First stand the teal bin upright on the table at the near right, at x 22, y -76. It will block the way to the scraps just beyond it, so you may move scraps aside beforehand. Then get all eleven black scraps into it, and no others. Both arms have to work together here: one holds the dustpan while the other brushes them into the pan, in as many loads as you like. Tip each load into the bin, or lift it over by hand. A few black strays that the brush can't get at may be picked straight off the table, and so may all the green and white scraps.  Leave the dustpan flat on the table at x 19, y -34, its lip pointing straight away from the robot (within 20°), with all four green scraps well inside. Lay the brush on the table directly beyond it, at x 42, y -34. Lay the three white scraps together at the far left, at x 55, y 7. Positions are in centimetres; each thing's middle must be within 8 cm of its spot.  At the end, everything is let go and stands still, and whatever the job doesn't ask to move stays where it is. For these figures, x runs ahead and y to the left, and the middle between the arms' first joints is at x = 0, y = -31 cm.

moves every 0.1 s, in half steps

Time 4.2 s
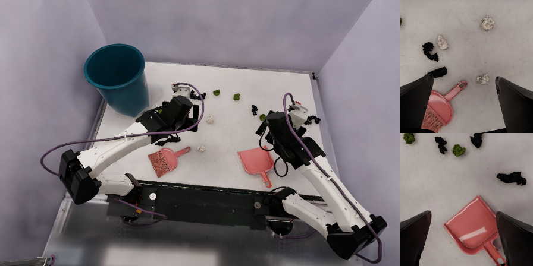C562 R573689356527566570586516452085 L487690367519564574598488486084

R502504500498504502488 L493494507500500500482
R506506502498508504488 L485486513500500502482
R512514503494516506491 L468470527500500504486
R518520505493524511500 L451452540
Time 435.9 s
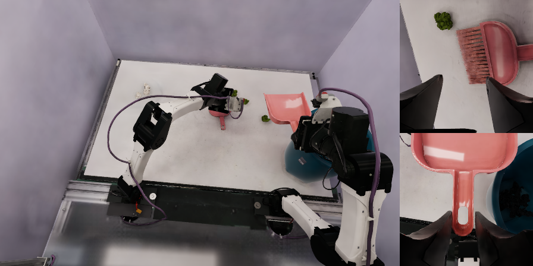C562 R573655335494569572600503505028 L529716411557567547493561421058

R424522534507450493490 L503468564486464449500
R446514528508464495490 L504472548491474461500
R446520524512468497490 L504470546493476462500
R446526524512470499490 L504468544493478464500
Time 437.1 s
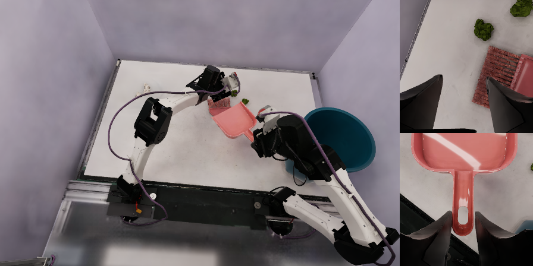C562 R544680336462570561585502552028 L530713426561549562545543422058

R448540508510502503490 L495464557495472462500
R454540506510518505490 L491464565493468458500
R456542498509530507490 L490460571492462454500
R463544495507542507490 L486458575492458452500
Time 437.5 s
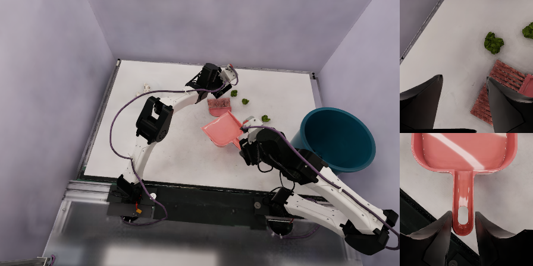C562 R535690332462571559584500554028 L531712433560542568561530427058

R470544500507552507490 L484458576492456452500
R470546502507558507490 L484456576492456450500
R468554505506562506490 L484456574494458452500
R468560505506564506490 L482458572494460454500
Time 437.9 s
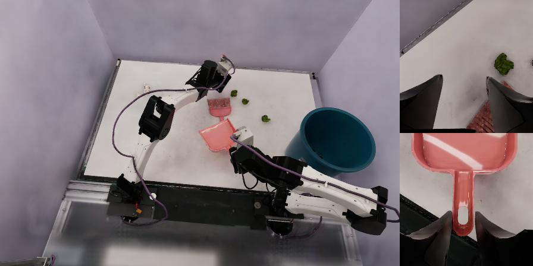C562 R529697329470571564591501542028 L530710440555536575576515437058

R483540511508554505490 L480462556497470466500
R483538511510552505490 L482464548500476474500
R483534511513552509490 L481466540500480480500
R473544508510552505490 L483464535503484484500
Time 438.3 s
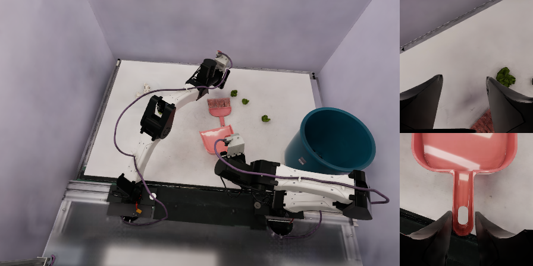C562 R525707328484572567598501522028 L530709445551532580584502446058

R468548505508550503490 L482468530503488488500
R471538508510548503490 L482472526503492492500
R469526511513546507490 L482472524506494496500
R471526514513540507490 L480472524506494496500
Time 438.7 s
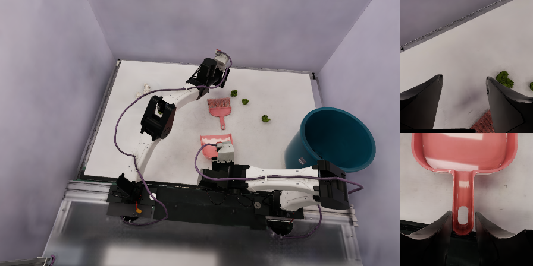C562 R520719326499575567600499503028 L530708446549531581586499448058

R481530516510534503490 L480474524506494498500
R493518517512526501490 L480474524506494498500
R497512518510518501490 L480474524506494498500
R497506518510510501490 L480474524506494498500
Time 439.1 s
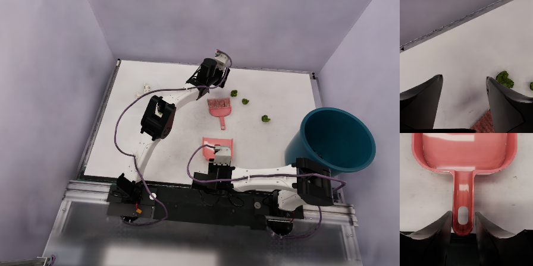C562 R517726326506575565599501490028 L530708446549531581586499448058

R497506518510506501490 L482474524506494498500
R501510518508506497490 L482476522506494498500
R509514515508504495490 L487486513
R515518513505504492490 L494496506
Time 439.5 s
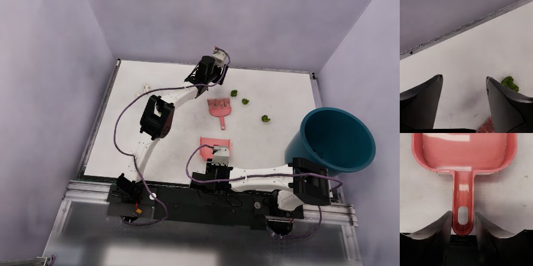C562 R514728327504575566599505489028 L528705449548529583587499451058

R519520513505504492490 L498496502
R521520512505504490490 L498496502
R523520512503504490490 L500496502
R523518512503504490490 L500496502
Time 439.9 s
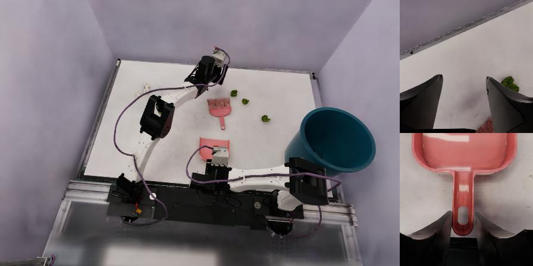C562 R514730327504575566599505489028 L528705449547529583587499451058

R523512512503502490490 L498496502
R523508510503502490490 L498496502
R525508508503502488490 L500496502
R525508508503502488490
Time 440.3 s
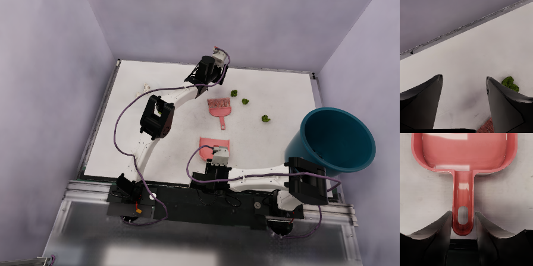C562 R514731327503575566599506488028 L528705449547529583587499451058

R525508508503502486490 L500496502
R525508508503502486490 L498496502
R525508508503502486490
R525506508503502488490
R525504508503502488490
R525504508503502488490 L500496502
R525504506503500488490 L500496502
R523504506503500488490 L500496502
R523504506503500488490 L500496502
R523504506503500488490
R523504506503500488490 L500496502
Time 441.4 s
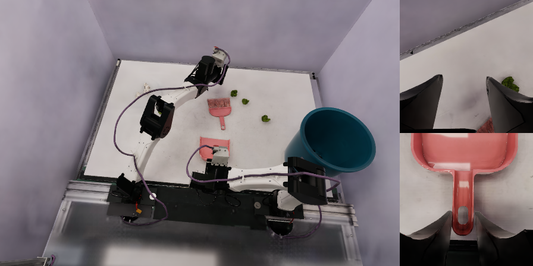C562 R514731328504576565599506488028 L528705449547529583587499451058

R523504506503500488490
R523502506503500490490
R518502505503500492490
R514500503504500494490
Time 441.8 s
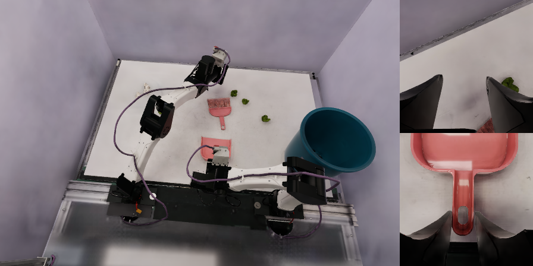C562 R515732328505575565599503488028 L528705449547528583587499451058

R508496503504500496490
R506496504
R506496504
R506496504
R504496504
R504496504
R504496504
R504496504
R504496504
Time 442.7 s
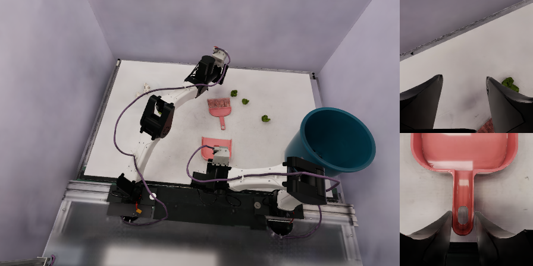C562 R516732328506575565599502488028 L528705449547528583587499451058

R504496504
R504496504
R502496504
R500496502
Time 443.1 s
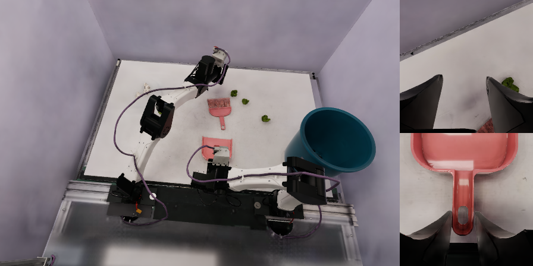C562 R517732328507575566599502488028 L528705449547528583587499451058

R500498502
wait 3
R500496502502500500524 L508506495498498500500
R500496502502500500524 L517512491498494500500
R500494500502500500523 L539526481496486500500
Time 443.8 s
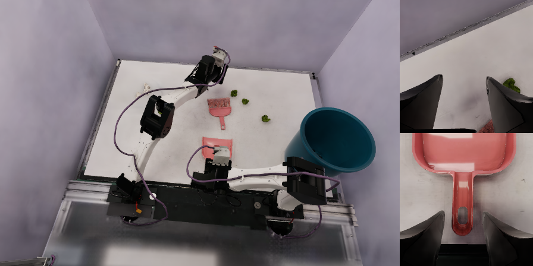C562 R517731329507574567599501487048 L527705449546528584588499452058

R498494498 L562542467492480501500
R498496498 L565542463492482501500
R498490498 L578552452490482503500
R496484498 L572558450488480505500
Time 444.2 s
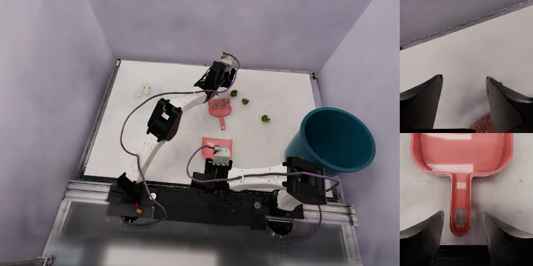C562 R518731329509573567599500487051 L537709446539528588592499460058

R494480496 L563558457488476505500
R496462500 L555568457486478505500
R498444502498498506500 L549574456487482507500
R511430513497494508500 L533564463489488507500
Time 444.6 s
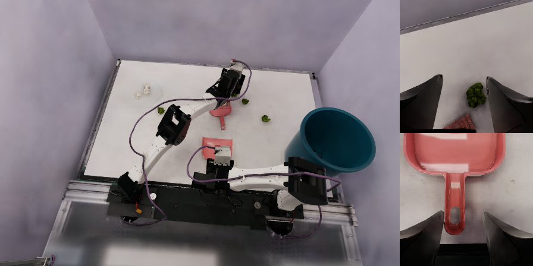C562 R520729329511573567599497488051 L546716442531530590595498468058

R526424520495488510500 L518550470491492507500
R547432530493484509500 L506532479492494505500
R564452527490478503500 L501514486494496502500
R557480515488476499500 L503510486494498502500
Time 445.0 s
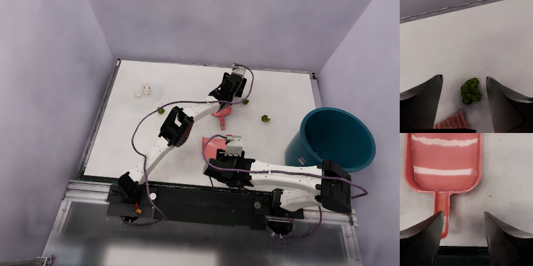C562 R528719334507573568599500489051 L547720441529531591595499470058

R551484514488472499500 L505512484494498504500
R543480517488470501500 L505512486494500504500
R540478519488470503500 L505512484494500504500
R542472523491468507500 L505518484492500505500
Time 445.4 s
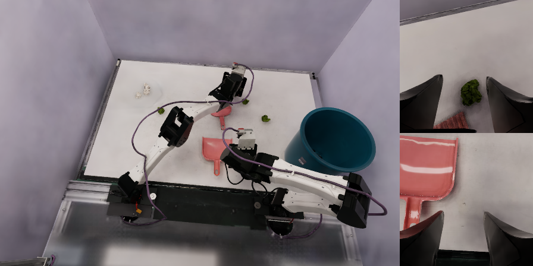C562 R541716339505575565600496496051 L547719441528531591596498471058

R540472523491464507500 L505520482492500505500
R536476519491464507500 L505520482492500505500
R534472521493462507500 L505520482492500505500
R532470524493458507500 L505520482493500507500
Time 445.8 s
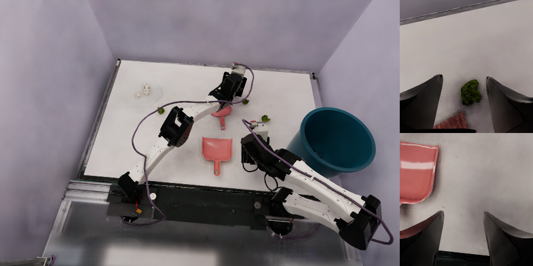C562 R553713342502578562600495502051 L547719441528531591596498471058

R528472524493460507500 L503520482493500507500
R526460526495458508500 L505520482493500507500
R520446524495456508500 L505520482492500505500
R504440522499460512500 L505520482492500505500
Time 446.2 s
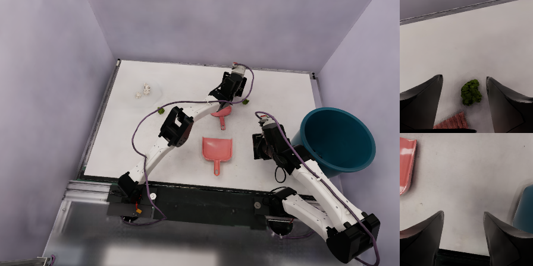C562 R564712345500583556599494510051 L547719441528531591596498471058

R490414523501464512500 L505520482492502505500
R479408516499466512500 L505520482493502507500
R475416512499472512500 L505520482493502507500
R477420510501480512500 L505520482493502507500
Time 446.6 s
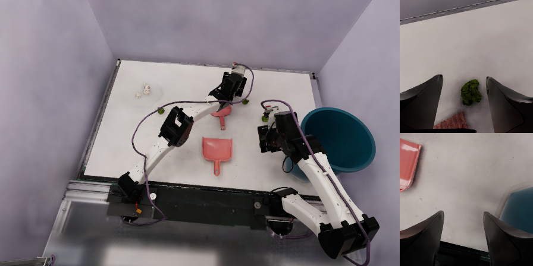C562 R566702347495584554598494518051 L547719441528531591596498471058

R476432500499482510500 L505520482494502504500
R472434500499484510500 L505520482494502504500
R472436504501488512500 L505518484494502504500
R474450504503490512500 L505520484494502504500
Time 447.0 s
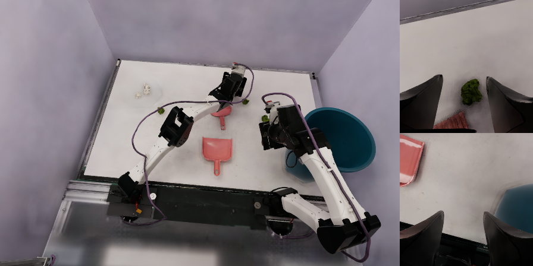C562 R566696346495586551598493521051 L547719441528531591596498471058

R474456504503490514500 L505518484494502504500
R474458504503490514500 L505518484494502504500
R475456508505490514500 L505518484494502504500
R473466510507490513500 L505518484494502504500
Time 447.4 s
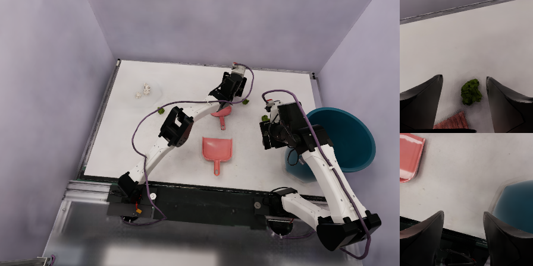C562 R566694345495588548597493521051 L547719441528531591596498471058

R473478510509490513500 L505518484494502504500
R473486510509490513500 L505518484494502504500
R473490512509492515500 L505516486494500504500
R475490512509492515500 L503514490
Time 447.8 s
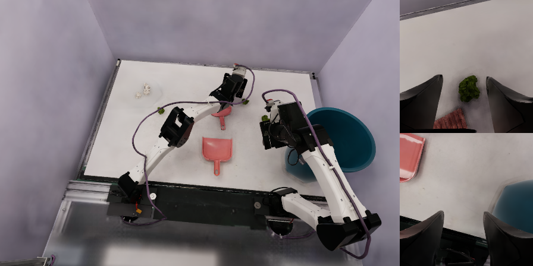C562 R566694345496588548597493521051 L548721440528533590596499470058

R475488512509492515500 L500508494
R473482514511490515500 L498504498
R473480514511492515500
R473480514511492515500
R473480514511492515500
R473480514511492515500
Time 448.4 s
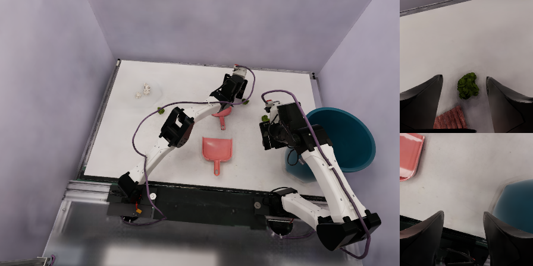C562 R566695345496588547597493522051 L548721439528534590596499471058

R473480514511492515500
R473480514511492515500
R473480514511492515500
R475482514511492513500
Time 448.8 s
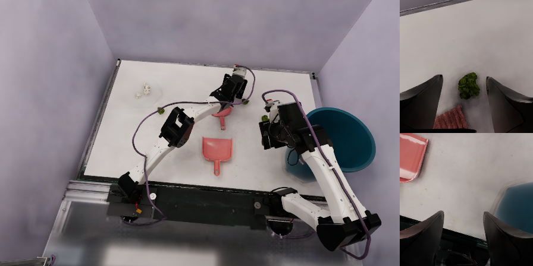C562 R564694346493587549597495523051 L548722439527534590596499471058

R481486510509494511500
R487490507505496508500
R490496505
R494498502
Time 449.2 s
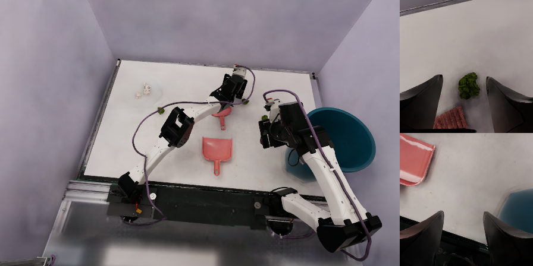C562 R563692347489585551597498524051 L548722439527534590596499471058

R496498502
R496498502
R496498502
R496498502
R496498502
R496498502
R496498502
R496498502
hold
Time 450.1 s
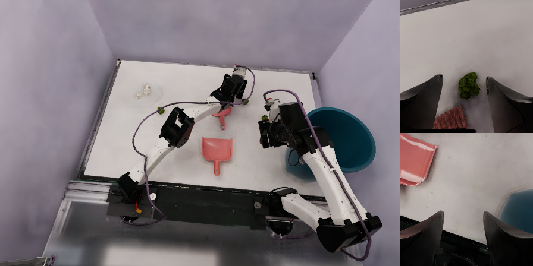C562 R562692347488585551597499525051 L547722439527535590596500471058

hold
hold
hold
hold
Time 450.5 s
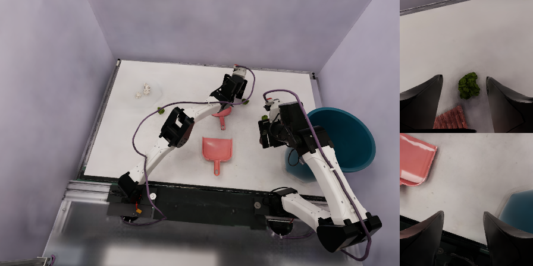C562 R562692347488585551597499525051 L548722439527534590596499471058

hold
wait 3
L502506500
L504512500
L506526500
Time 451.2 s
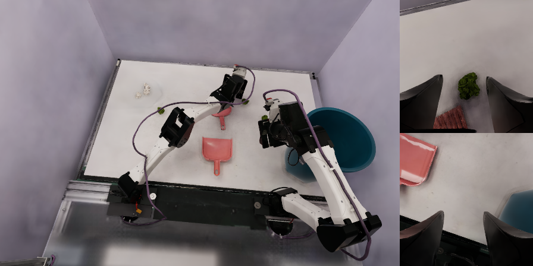C562 R562692347488585551597499525051 L548722439527535590596500471058

L508536497
L508534499
L506528502
L506518504506500496500
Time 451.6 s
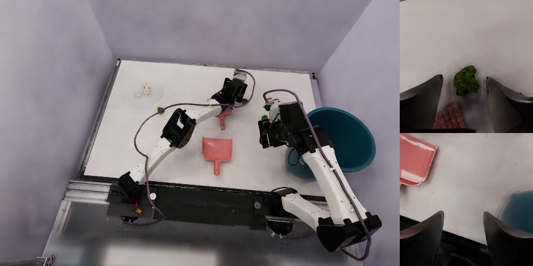C562 R562692347488585551597499525051 L548729438527537589596501471058

L504512506506500496500
L504514504506500496500
L502522502
L500530500
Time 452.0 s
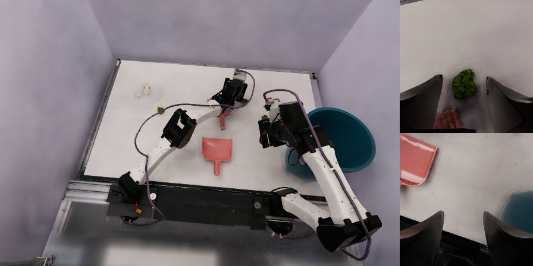C562 R562692347488585551597499525051 L549728439528534590596499471058

L498534498
L498530498
L496524498
L498516500
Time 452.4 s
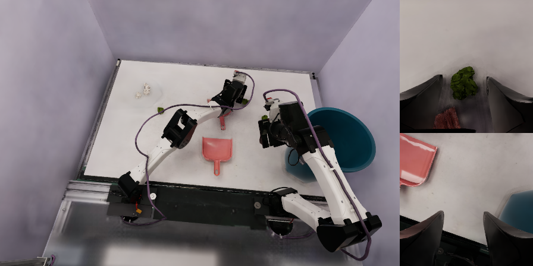C562 R562692347488585551597499525051 L549731439528535590596500471058

L498514498
L498512500
L498512500
L498512498
L498512498
L498512498
L498512500
L496512500
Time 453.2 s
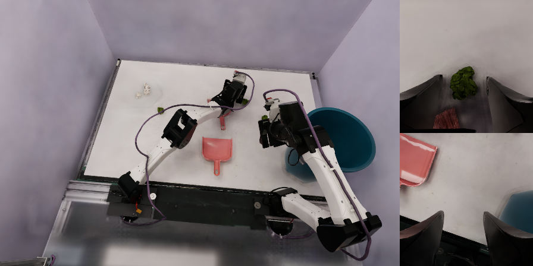C562 R562692347488585551597499525051 L549731439528534590596499470058

L498512498
L498510498
L498510498
L498508500
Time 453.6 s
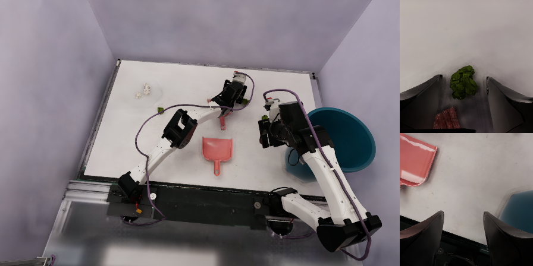C562 R562692347488585551597499525051 L549732439528534590596499470058

L498508500
L496508500
L496508500
L496508500
L498508500
L496506500
L498506500
L498506500
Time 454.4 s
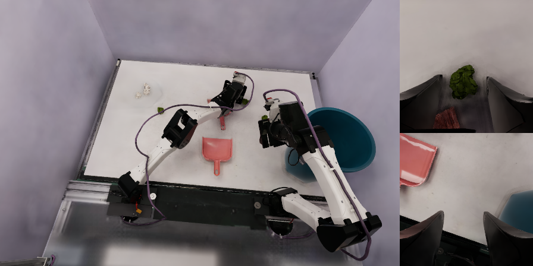C562 R562692347488585551597499525051 L549732439528534590596499470058

L498504500
L498504500
L498504500
L498504500
L498504500
L498504500
hold
L498502500500500500494
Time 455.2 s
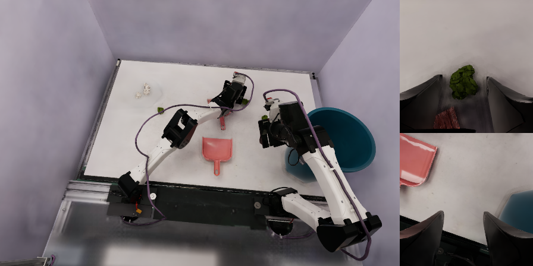C562 R562692347488585551597499525051 L549732439528534590596499471057

L498502500500500500494
L498502500498500502488
L498502498498500502488
L496502498498500502488
